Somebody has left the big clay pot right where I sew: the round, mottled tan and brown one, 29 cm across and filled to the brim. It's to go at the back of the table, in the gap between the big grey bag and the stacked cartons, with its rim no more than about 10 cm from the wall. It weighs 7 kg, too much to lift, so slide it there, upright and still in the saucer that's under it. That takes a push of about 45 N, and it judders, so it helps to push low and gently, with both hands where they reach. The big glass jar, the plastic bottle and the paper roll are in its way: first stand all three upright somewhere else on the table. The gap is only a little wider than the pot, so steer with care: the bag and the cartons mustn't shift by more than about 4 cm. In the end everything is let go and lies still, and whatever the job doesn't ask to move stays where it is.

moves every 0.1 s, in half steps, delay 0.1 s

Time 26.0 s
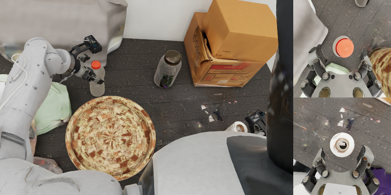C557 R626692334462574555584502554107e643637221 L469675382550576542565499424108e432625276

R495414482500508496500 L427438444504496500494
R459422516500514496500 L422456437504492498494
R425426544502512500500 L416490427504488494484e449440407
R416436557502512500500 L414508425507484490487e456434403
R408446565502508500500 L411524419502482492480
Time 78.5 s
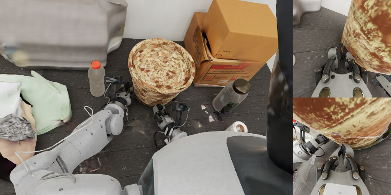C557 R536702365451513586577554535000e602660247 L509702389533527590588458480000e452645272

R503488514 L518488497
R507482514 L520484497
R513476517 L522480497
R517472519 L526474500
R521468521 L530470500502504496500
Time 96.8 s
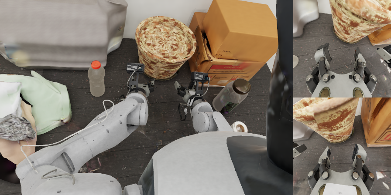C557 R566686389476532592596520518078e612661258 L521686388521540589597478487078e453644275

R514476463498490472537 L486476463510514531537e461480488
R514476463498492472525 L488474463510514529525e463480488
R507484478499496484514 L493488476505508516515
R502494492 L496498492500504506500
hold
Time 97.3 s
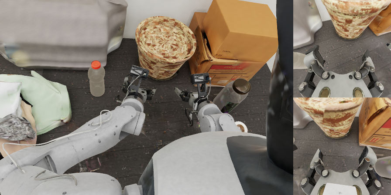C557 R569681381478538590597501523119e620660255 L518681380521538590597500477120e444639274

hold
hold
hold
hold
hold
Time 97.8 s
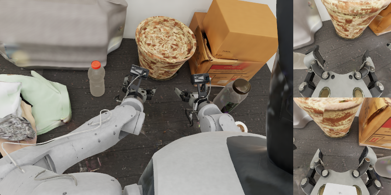C557 R569681381478538590597501523119e620660255 L518681380522538590597500476120e444639274

hold
hold
hold
hold
hold
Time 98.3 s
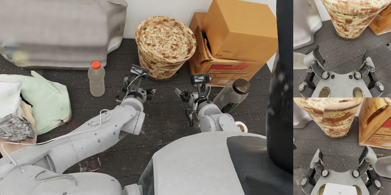C557 R569682381478538590597501523119e620660255 L518681380522539590597500476120e444639274

hold
hold
hold
hold
hold
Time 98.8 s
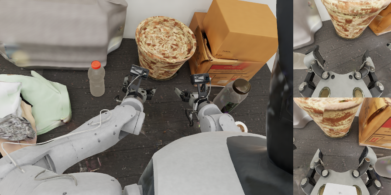C557 R569682381478538590597501523119e620660255 L518681380522539590597500476120e444639274

done
